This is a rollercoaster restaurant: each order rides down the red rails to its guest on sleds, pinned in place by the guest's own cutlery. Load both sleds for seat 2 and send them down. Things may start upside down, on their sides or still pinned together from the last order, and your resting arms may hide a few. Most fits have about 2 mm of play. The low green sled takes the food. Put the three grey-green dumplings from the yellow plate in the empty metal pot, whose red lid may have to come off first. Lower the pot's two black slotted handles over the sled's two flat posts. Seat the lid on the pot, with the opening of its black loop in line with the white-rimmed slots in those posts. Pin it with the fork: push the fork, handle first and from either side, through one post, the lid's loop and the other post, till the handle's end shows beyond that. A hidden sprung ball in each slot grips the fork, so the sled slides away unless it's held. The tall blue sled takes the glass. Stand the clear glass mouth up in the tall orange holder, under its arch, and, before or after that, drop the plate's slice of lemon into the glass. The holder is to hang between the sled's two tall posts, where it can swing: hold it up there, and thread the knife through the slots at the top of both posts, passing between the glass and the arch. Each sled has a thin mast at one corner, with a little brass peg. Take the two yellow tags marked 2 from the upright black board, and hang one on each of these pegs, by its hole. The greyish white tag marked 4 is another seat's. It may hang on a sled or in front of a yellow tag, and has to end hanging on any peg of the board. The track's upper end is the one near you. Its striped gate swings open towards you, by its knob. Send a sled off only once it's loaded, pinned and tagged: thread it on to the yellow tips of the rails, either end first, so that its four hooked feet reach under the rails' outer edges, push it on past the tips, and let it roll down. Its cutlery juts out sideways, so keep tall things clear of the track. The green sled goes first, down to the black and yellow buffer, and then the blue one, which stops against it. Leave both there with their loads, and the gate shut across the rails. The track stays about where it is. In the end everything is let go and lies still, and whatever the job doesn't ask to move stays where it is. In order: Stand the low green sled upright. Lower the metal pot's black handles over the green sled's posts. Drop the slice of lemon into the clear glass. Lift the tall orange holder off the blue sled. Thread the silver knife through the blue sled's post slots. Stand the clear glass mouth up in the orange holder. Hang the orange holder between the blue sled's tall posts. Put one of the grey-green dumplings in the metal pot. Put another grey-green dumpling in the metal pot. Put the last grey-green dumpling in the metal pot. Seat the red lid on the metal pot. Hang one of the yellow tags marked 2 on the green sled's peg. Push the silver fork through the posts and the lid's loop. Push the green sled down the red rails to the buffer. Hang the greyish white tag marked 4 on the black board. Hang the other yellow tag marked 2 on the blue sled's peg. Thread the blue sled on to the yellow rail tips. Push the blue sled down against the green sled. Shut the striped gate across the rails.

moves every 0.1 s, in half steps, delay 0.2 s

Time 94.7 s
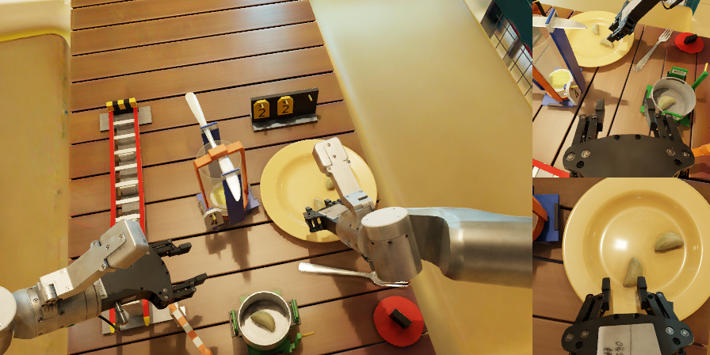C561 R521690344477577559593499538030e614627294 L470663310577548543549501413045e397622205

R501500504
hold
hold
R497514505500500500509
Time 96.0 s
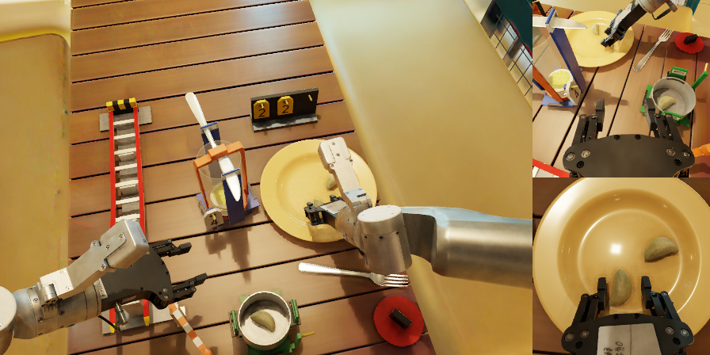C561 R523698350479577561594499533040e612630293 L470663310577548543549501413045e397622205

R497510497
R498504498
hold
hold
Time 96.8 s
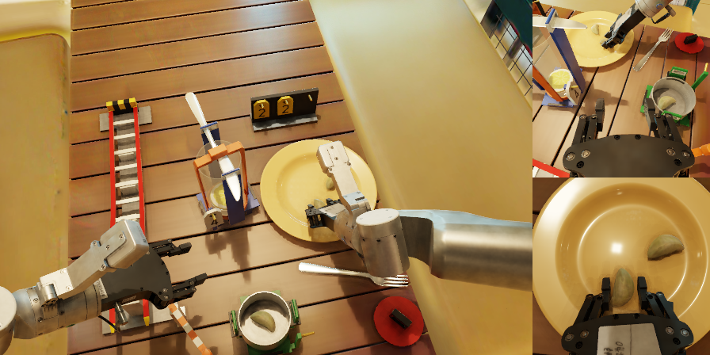C561 R522700349479577560594500534027e612631293 L470663310577547543549501413045e397622205

R500500500500500500489
R500500500500500500489
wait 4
R500490500
R500478500
R493456486500494500490
R485442474500490498490
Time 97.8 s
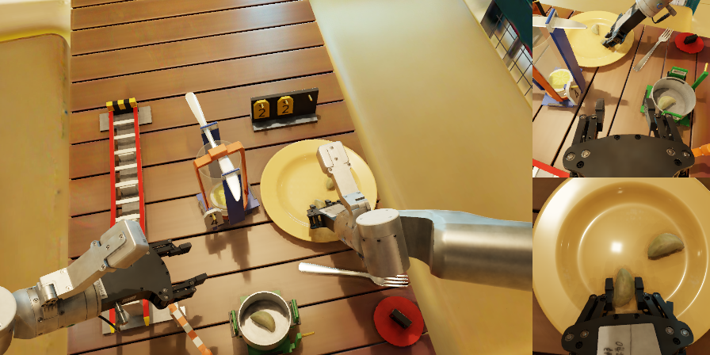C561 R522699349479577560594499534024e612631293 L470663310577547543549501413045e397622205

R470444452498482498490
R459452436497474497490
R453462424495470497490
R450468421495470495490
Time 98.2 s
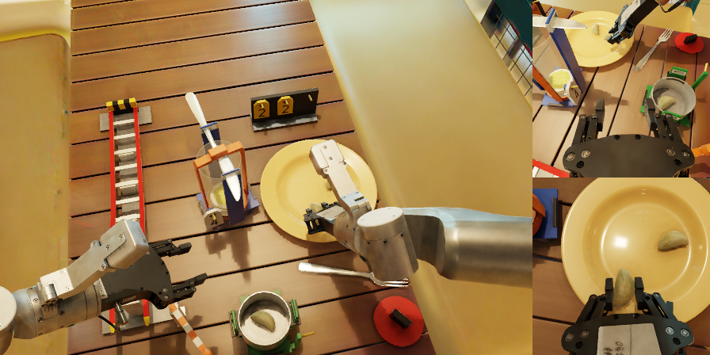C561 R518690341475579556590498543024e613628294 L470663310577547543549501413045e397622205

R447470417495470495490
R445470414495470497490
R448472413495470497490
R448474413495470497490
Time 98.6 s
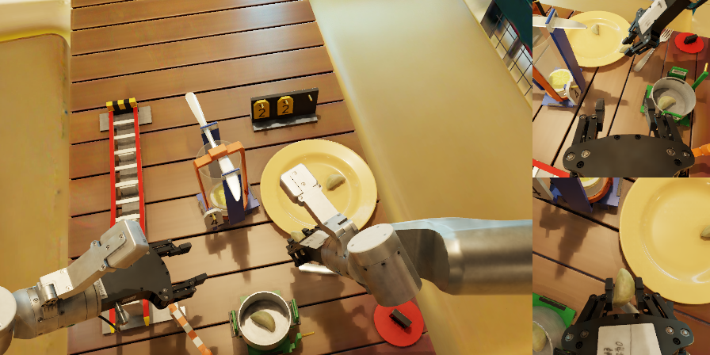C561 R509684325467582546579497561024e610626297 L470663310577547543549501413045e397622205

R450476409493468494490
R455478408493468494490
R461492418495470497490e457472527
R469508426495474497490e460470524
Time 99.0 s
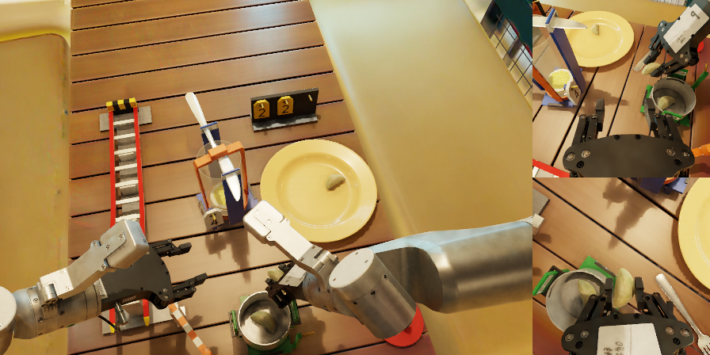C561 R500680307462586534565498576024e602625301 L470663310577547543549501413045e397622205

R482528453497482495490
R485542468498488498490
R493544484498494498490
R498538489e491498504
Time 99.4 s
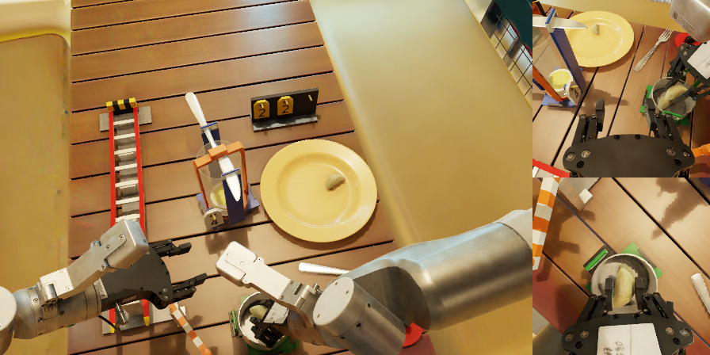C561 R494683294459588526552499586024e596622305 L470663310577547543549501413045e397622205

R498520498e493490505
R500504502
hold
hold
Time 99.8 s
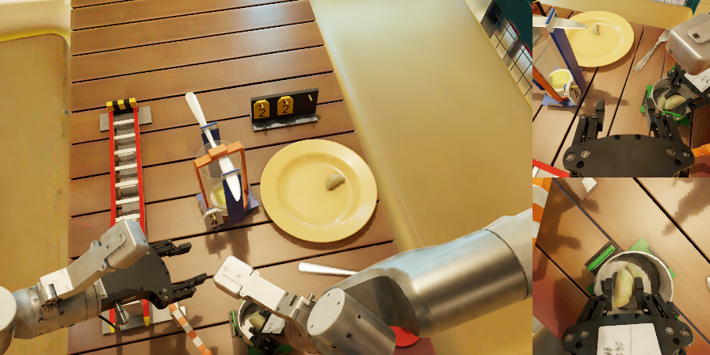C561 R494689293460588524550500587024e594623305 L470663310577547543549501413045e397622205

hold
R498498500500500500514
R500498500500500500508
R505466505500498500505
R510432510500496502500
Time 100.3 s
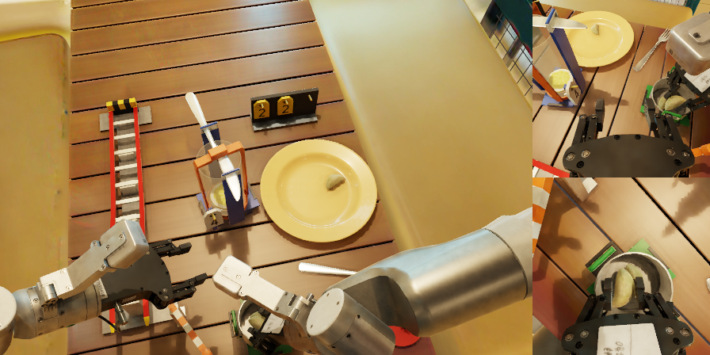C561 R494689293460588524550500587029e595622305 L470663310577547543549501413045e397622205

R522442548505490507500e557446494
R537474576505482507500e583458475
R552502591503482505500
R551510593501484504500
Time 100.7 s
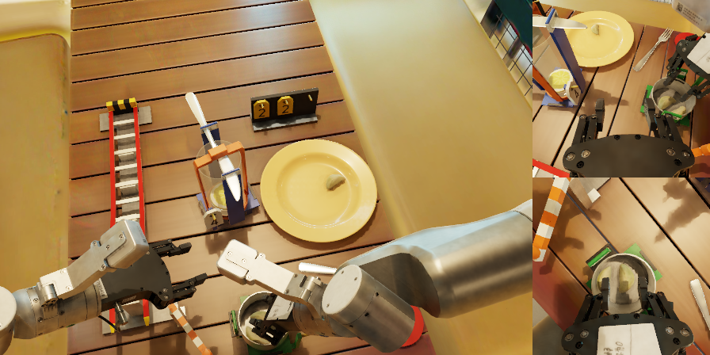C561 R496680297455587520543501590032e601615304 L470663310577547543549501413045e397622205

R552516589501484504500
R550514591501484506500
R554518590501484504500
R553518594503482505500
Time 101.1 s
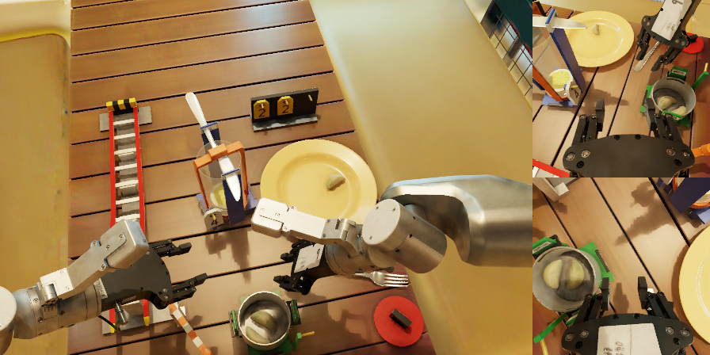C561 R505682314448584514528501596032e615611298 L470663310577547543549501413045e397622205

R553518596501480504500
R556518598501480504500e502498498
R556518600503480507500e493506505
R550520597501482506500
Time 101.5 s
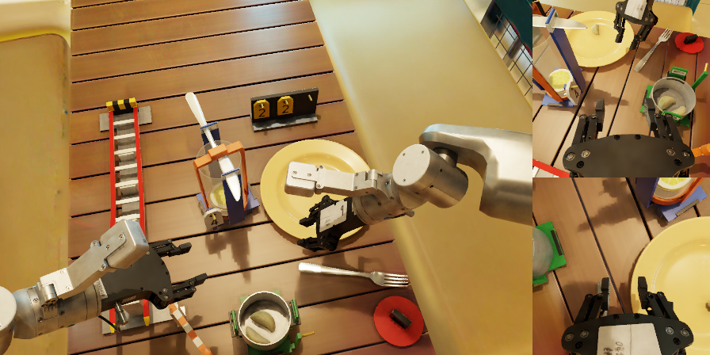C561 R514685332443582505511501599032e619608296 L470663310577547543549501413045e397622205

R553522596501480504500
R549518595501478506500
R546518588501484504500
R540520578502486502500
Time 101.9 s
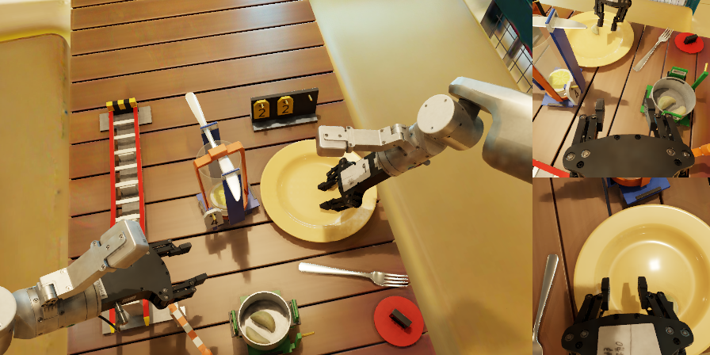C561 R524688351438578496494500600032e614609298 L470663310577547543549501413045e397622205

R528516551502490502500e453528518
R517512534500496502500e467524511
R505506513
R499504506
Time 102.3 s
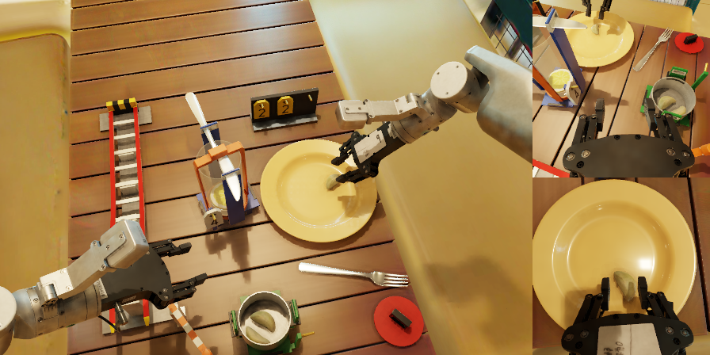C561 R532690364437577490483499599032e605613303 L470663310577547543549501413045e397622205

hold
hold
hold
hold
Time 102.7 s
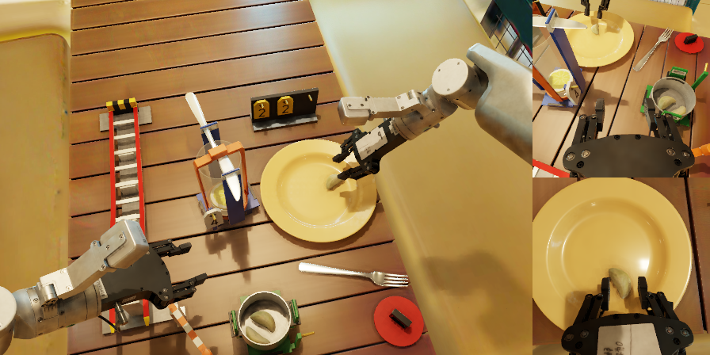C561 R532691365436576490483499599032e603614304 L470663310577547543549501413045e397622205

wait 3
R502498498500510500500
R505496497500520500500
R515494495500538500500
R520490494502552500500
R523490489500556500500
R520490484500556500500
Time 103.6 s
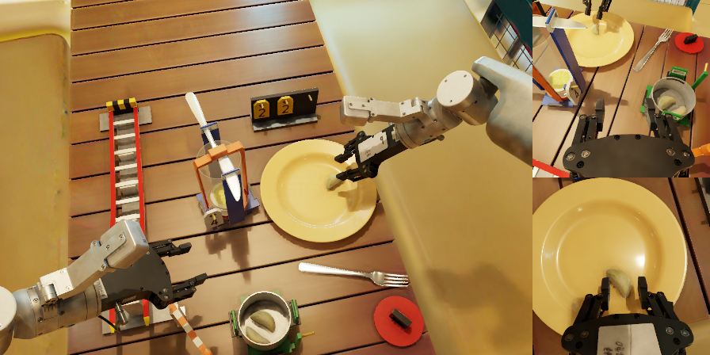C561 R533691366436576504505499600032e611613299 L470663310577547543549501413045e397622205

R518492483500556500500
R518492483500556500500e543526452
R518494483498556500500e532532458
R516496483498554502500
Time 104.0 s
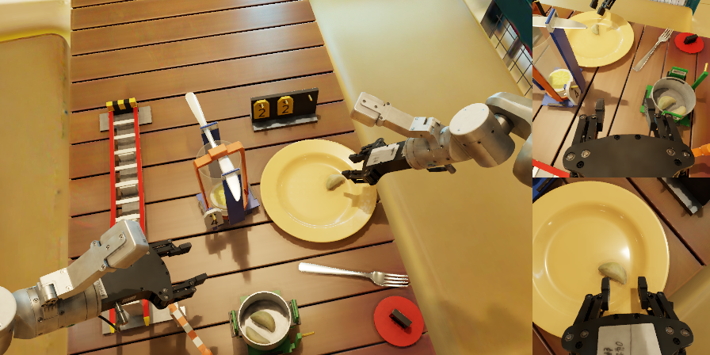C561 R537688365444576532547498588032e624614290 L470663310577547543549501413045e397622205

R516496485500554502500
R516496485500554500500
R514496485498548500500
R509494486500544500500
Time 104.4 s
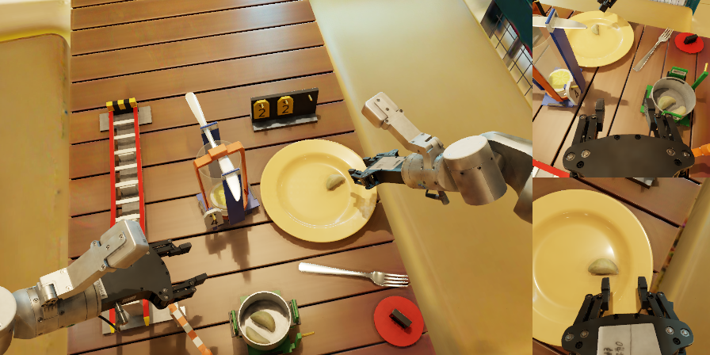C561 R541687363461576552580499561032e628619284 L470663310577547543549501413045e397622205

R502496490500530500500e488528499
R498500491500518502500e490524500
R499500496500508502500
hold
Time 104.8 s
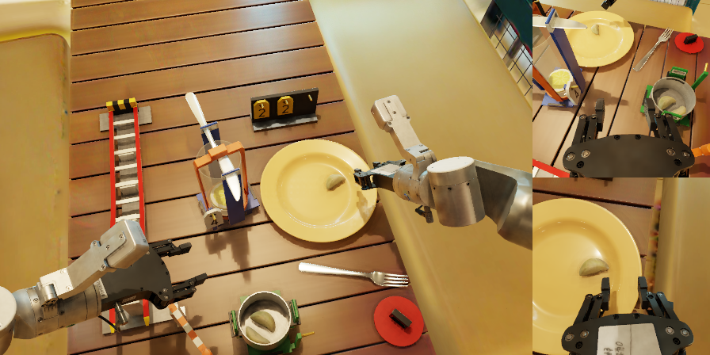C561 R543686362477576560593499536032e627624284 L470663310577547543549501413045e397622205

hold
hold
R496500501500490500500
R493502503500480500500
R496504507500464498500
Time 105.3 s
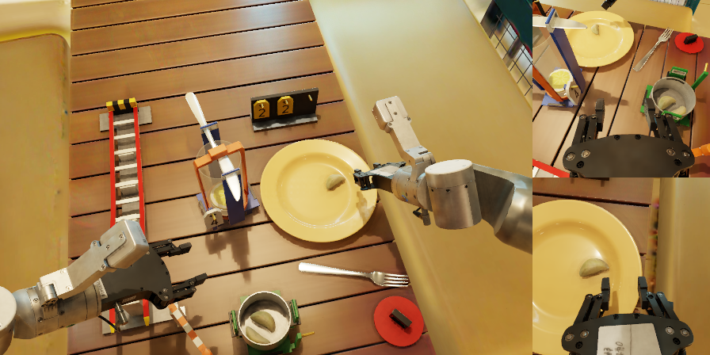C561 R543686361477576560593500536032e627625283 L470663310577547543549501413045e397622205

R494506509500450498500
R497506514500448498500
R497506514500450498500
R495506513500450498500
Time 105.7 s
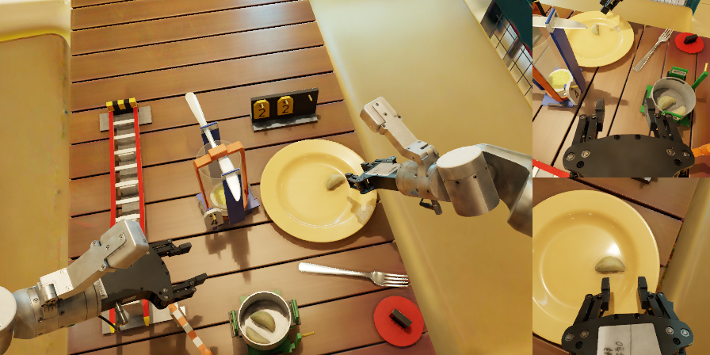C561 R539687361459576550578501563032e628622283 L470663310577547543549501413045e397622205

R493506515502448498500
R489504514502444498500e473496531
R489506514500444498500e461500538
R484506515500444500500
